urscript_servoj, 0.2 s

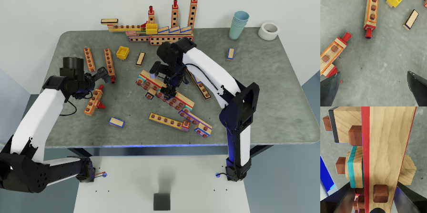R joints 38 115 115 -87 -10 -30, 293 -40 161, -10 17 -98, 92 -37 -16, 43. L joints -7 70 62 -42 2 -35, 336 255 185, 60 -12 -79, 34 -86 38, 86. Camera -125 -9 823, 48 1 -88, -1 -100 -1
servoj([0.6717, 2.0027, 2.0057, -1.5157, -0.1830, -0.5180]) # right
rq_move(130) # right
servoj([-0.1198, 1.2293, 1.0805, -0.7357, 0.0421, -0.6039]) # left
rq_move(5) # left

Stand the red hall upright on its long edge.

servoj([0.6770, 2.0782, 2.0404, -1.5570, -0.0109, -0.6491]) # right
rq_move(255) # right
rq_move(6) # left
